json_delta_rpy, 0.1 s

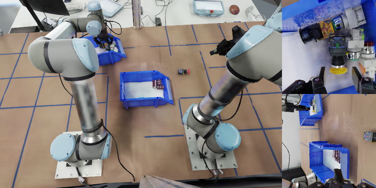R 471 -419 256, 0 86 -50, 0 -50 -86, 0. L 715 241 105, 0 0 -100, -7 -100 0, 45. Camera -127 18 952, 46 -1 -89, -6 -100 -2

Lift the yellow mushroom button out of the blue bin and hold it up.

{"left": {"position": {"x": 0.0, "y": -0.1, "z": 0.3}}}
